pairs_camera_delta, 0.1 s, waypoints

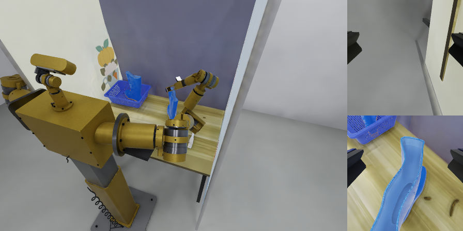R -6 -189 1201, -37 2 93, 87 -35 35, 89. L -761 -123 1332, -1 74 68, 94 23 -24, 91. Camera 995, 0 -72 -69

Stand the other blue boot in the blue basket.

R: position x=+0 y=+4 z=+7 rotation rx=+0.0 ry=+0.0 rz=-0.1 grip=+2 | L: position x=+0 y=+0 z=+0
